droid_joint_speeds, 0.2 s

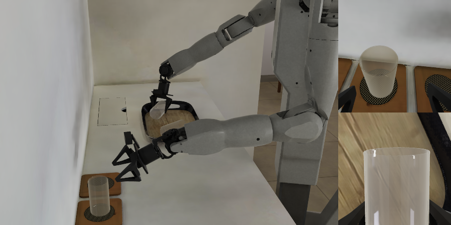R joints -48 -39 75 40 -10 5 52, 659 -370 37, 12 36 -93, 99 -15 7, 65. L joints 0 6 14 -83 13 20 -8, 636 443 144, 84 32 -44, 38 -92 6, 89. Torso joints -135. Base. Camera 271 1528 813, 16 -91 -38, -98 -17 0

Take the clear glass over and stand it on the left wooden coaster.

[0.00, -0.08, 0.00, 0.13, 0.00, -0.04, 0.00, 0.45, -0.04, 0.02, -0.01, -0.05, 0.04, -0.04, 0.14, 0.00, 0.000, 0.000, 0.000, 0.00]
